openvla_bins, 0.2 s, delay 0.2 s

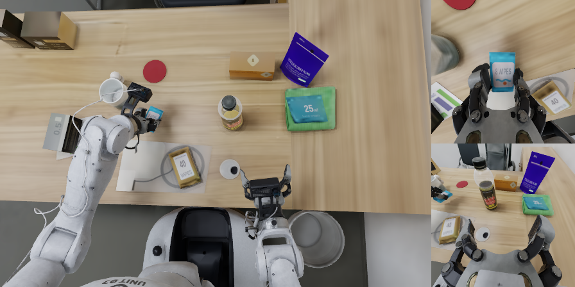R 133 62 735, -7 -89 44, 99 -12 -10, 120. L -223 -85 922, 26 -26 93, 92 36 -16, 46. Camera 936, -10 -15 -98

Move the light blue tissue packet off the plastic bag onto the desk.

128 128 128 128 128 128 255 130 121 139 128 128 126 5
